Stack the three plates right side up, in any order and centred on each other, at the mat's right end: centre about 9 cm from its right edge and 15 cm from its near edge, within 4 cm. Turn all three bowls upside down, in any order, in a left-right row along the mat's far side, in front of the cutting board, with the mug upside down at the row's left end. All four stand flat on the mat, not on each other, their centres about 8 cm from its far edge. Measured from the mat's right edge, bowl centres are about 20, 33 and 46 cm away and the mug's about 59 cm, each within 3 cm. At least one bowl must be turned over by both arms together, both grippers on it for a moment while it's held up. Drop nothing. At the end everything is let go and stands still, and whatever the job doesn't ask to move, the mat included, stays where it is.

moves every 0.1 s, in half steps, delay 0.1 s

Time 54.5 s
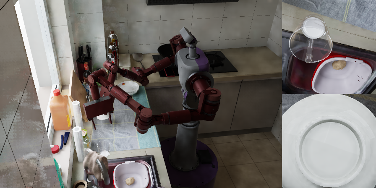C535 R438799621468591474453509588090e507782703 L446780561513597478592497540092e509733530

R497556494515488514490 L494548467478510500500
R498552498505496507490 L500542484492502499500
R500540500 L503526492
R502532502 L502514496
R500520500 L500504500
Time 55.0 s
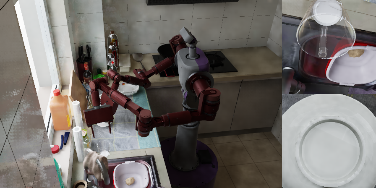C535 R438811621464590478448500586089e511787703 L446789556512594467594500535092e509737532

R500512500e511506491
R500506500e511504489
Le501492494
Le501492494
hold
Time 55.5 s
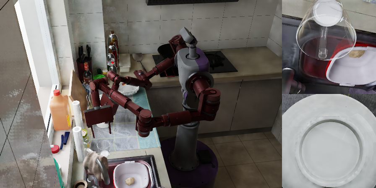C535 R437813622463591478449500586089e512788703 L446789556512594467594500535092e509736531

hold
hold
R500500500500500500514 L501512494
L501522488
R500496500 L503542476
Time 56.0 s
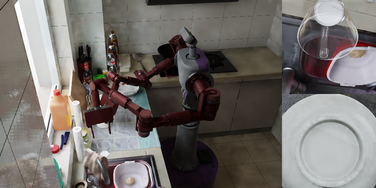C535 R437813622463591478449500586095e512788703 L446791555512594467594500535092e509738530

R500494500 L506562464
R500478500 L508562467
R502462500 L507554473
R508436501 L506540481
R516420502 L506528487
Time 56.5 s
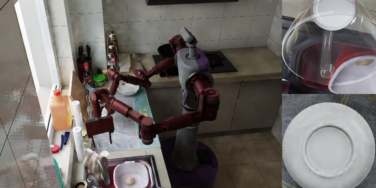C535 R438805622463591479449500586094e510785701 L447804548512594467593500536092e512744524

R516426500 L503516492500500500460
R514442500 L502508496500500500460
R508468501 L500502500500500500460
R504490498 L500502500500500500460
L502502500500500500460
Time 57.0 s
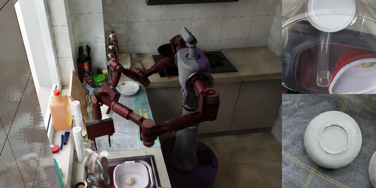C535 R441792622463590478449500586094e509780698 L447806547512594467594500535075e513745523

L500500500
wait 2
R500494504496506496500 L502488504
R501486508491512489500 L501474508
R504470517478526479500 L501448524508502501490
R508458521467538472500 L502428538514502504490
R509452525461544470500 L502420557525502507490
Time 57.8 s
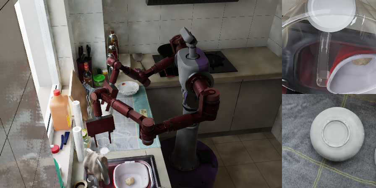C535 R442786625471591470467519592094e509779697 L448797551511595472594499535075e513743522

R509450527461546468500 L502422571537504508490
R507448529462544466500e492500515 L502428589551506510490
R507448529460544465500e492504519 L503432599561506513490
R507448529459544467500 L504434605567506515490
R507448527461546468500 L504436605569506514490
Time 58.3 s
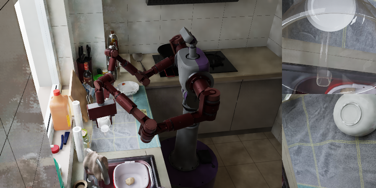C535 R443772633481583448519555581094e509780699 L449778576500598520596494528075e515743516

R507448527460546465500 L504438607569506514490
R507448527459544467500e504518517 L506436607569506514490
R507448529461546468500e501524524 L506436607569508514490
R505448531461546468500 L506436607569508514490e521590512
R507452527463542470500 L507438601565506513490e519594526
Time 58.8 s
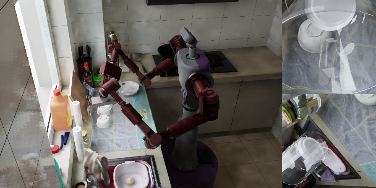C535 R445758641477566429566564538094e512784700 L449760604492566575598492517075e521759512

R507456525465538470500e513520506 L507442599563506513490
R504468517476528479500e499520524 L506458571545506509490
R501482512487516491500 L505474545528504503490
R499492506492506495500 L502488522512502501490
Re497504510 L501498506
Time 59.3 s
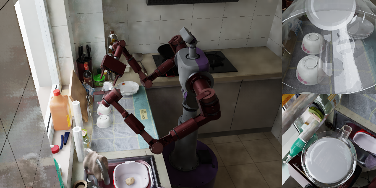C535 R446751645470556422582557509094e514787700 L451751621492535593599494511075e524774518

Re495504511
hold
hold
hold
R503500490
R504498480
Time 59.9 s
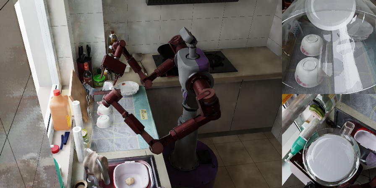C535 R446750644470555422582557509094e514788701 L451751621492535593599494511075e524775518

R506498462e492506517
R510498449e490506521
R507500458
R506500464
R503500474e490502517
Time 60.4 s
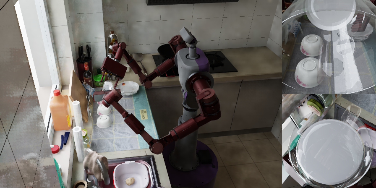C535 R448751634471555422582557509094e513788703 L451751621492535593599494511075e524775518

R502500480e483502528
R501500492502500502460
R500500496502500500460
R500500500500500500460
R500500500500500500460e495502511
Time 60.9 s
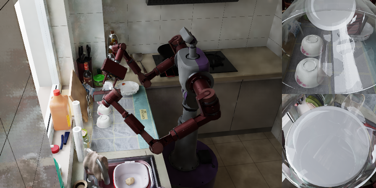C535 R448751631471556422582557510062e512788705 L451751621492535593599494511075e524775518

R500500500500502500460e495502511
R500500500500500500460
hold
hold
hold
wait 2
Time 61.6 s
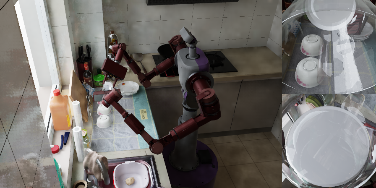C535 R448751631471556422582557510062e511788706 L451751620492535593599494511075e524775518

hold
hold
L500500500500500500518
L500500502500500500518
L500500500500500500512
hold
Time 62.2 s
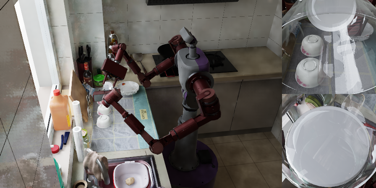C535 R448751631471556422582556510062e511789707 L451751621492535593599494511093e525775517

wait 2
L500500498
L500500496
R499502506502498502490 L503500472
R499504512502496504490e489504527 L506498450
R494520495510486517490e484504534 L509494422
R492536477521474530490 L513492405
R492546459528464539490 L516484389
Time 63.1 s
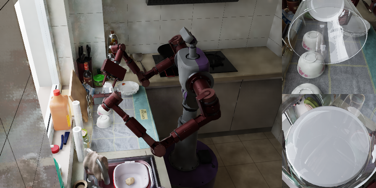C535 R447755630472559424572565524062e508789711 L453749606492535593599494510093e528774511

R492552445529458544490 L519476383
R493554439531458546490 L519472379
R493554439531458546490 L520468377
R492552441531458546490 L518470391
R492550443531458546490e496484479 L514474409e513488477
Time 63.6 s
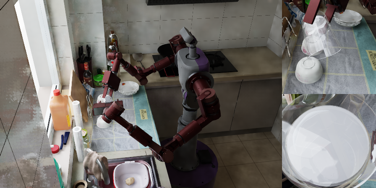C535 R445769614474568432522573565062e505785713 L458743575492535593599494511093e535770500

R494546447531458548490e499486474 L508486445e505496491
R496544447531458546490 L503494476
R495540453531458546490 L503498494
R495536457531458548490
R495538457531458546490
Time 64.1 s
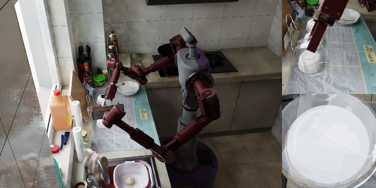C535 R444781601468574441462547580062e505782707 L459741568492535593599494511093e536769497

R497536457531458546490
R496536459529460544490
R496540461528462541490
R497548472521472530490
R498554482514482520490
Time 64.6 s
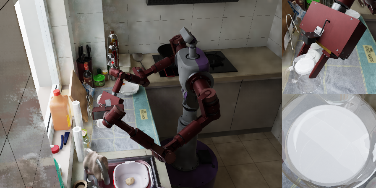C535 R443792591459575448425505566062e509783701 L459741568492535593599494511093e536769497

R499556492507492511490e527530497
R500554498e533536496
R502542498
R500532500
R500520500
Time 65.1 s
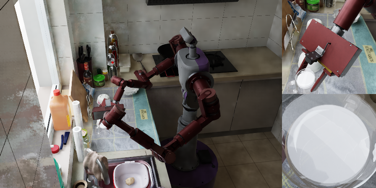C535 R443804590458574448423500563062e513789701 L459741568492535593599494511093e536769497

R500514500
R500506500
Re509504493
Re509504493
hold
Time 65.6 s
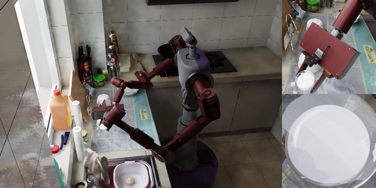C535 R443805590457574449423500564062e514790701 L459741568492535593599494511093e536769497

hold
hold
hold
R500500502500498500531
R500500500500498500531
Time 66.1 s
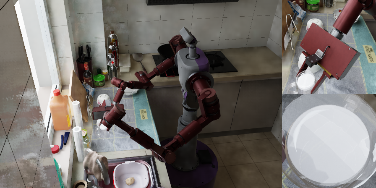C535 R443805590458574448422500563071e515790701 L459741568492535593599494511093e536769497

R500500500500500500521
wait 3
R500494500
R500488500
R502466500
R504446500
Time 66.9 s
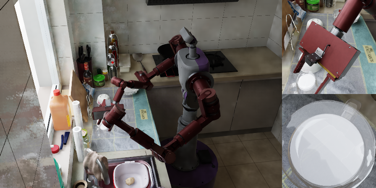C535 R443802590458575449422500563092e514788700 L459741568492535593599494511093e536769497

R515418510
R524404521
R529402547
R532408572e491496513
R530420588e492502519
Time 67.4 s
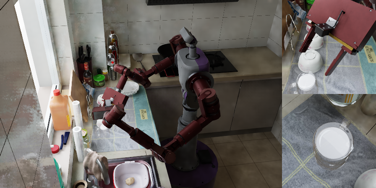C535 R450778599458574448422500563092e509783701 L459741568492535593599494511093e536769497

R530426594
R518448570
R511468544
R506486521
R501496506e507504495
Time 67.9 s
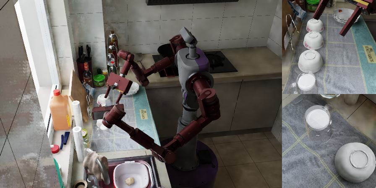C535 R455766614458574448422500563092e507783705 L459741568492535593599494511093e536769497

Re507504493
hold
hold
hold
hold
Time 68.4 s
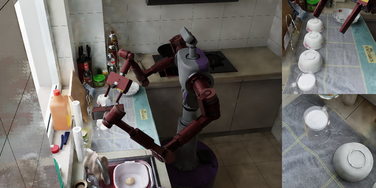C535 R455766615457574448422500563092e507783704 L459741568492535593599494511093e536769497

hold
hold
hold
hold
hold
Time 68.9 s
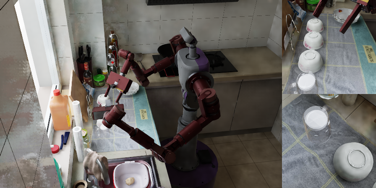C535 R455766615457574448422500563092e507783704 L459741568492535593599494511093e536769497

hold
hold
hold
hold
hold
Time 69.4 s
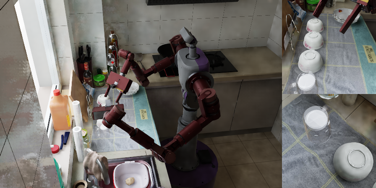C535 R455766615457574448422500563092e507783704 L459741568492535593599494511093e536769497

done
